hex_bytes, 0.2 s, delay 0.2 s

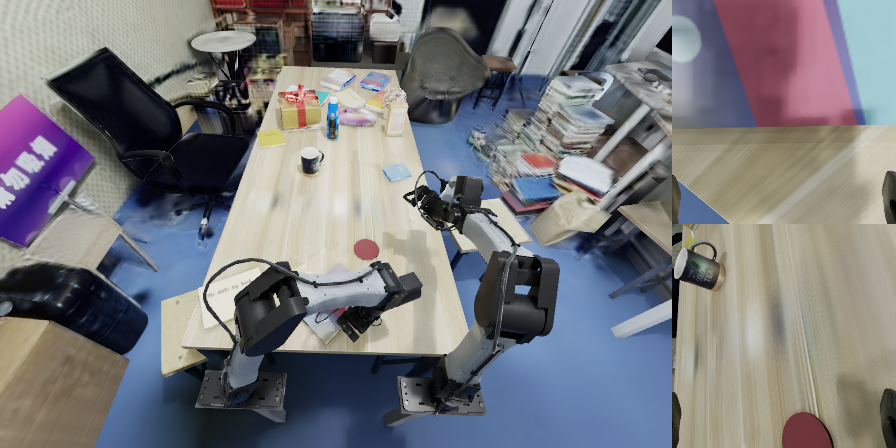R 269 618 593, -43 55 71, 70 70 -12, 98. L 80 737 282, -16 97 16, 70 0 71, 98. Camera 802, 2 77 64, 100 -3 0

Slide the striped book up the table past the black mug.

8008008008008008000007BC7FC8FF7F17F8803000
